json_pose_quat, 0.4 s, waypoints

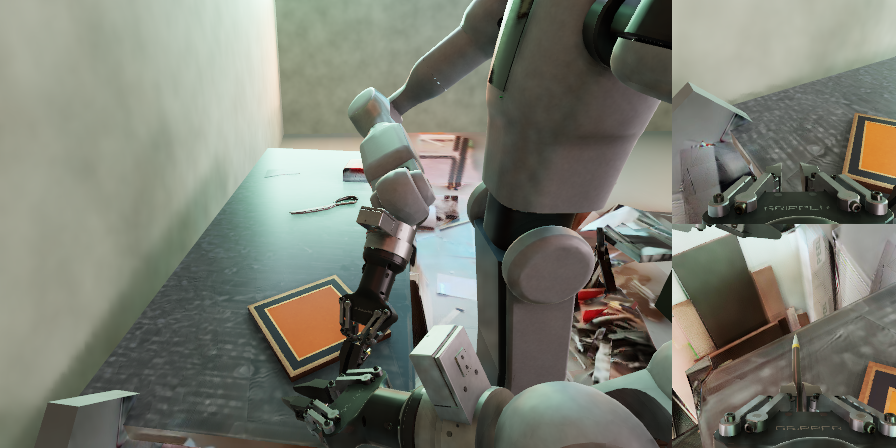R 347 265 31, 36 66 -66, 80 -58 -14, 7. L 409 371 128, 68 -57 -47, -64 -77 1, 18. Camera 367 689 531, -2 -87 -50, -100 2 0
{"right": {"position": [0.347, 0.265, 0.031], "rotation": [0.243, -0.824, -0.390, -0.332], "gripper": 0.007}, "left": {"position": [0.409, 0.371, 0.128], "rotation": [0.177, 0.808, -0.290, 0.482], "gripper": 0.018}}

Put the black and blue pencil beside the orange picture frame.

{"right": {"position": [0.349, 0.270, 0.013], "rotation": [0.240, -0.825, -0.390, -0.331], "gripper": 0.025}, "left": {"position": [0.409, 0.369, 0.128], "rotation": [0.179, 0.805, -0.295, 0.482], "gripper": 0.017}}
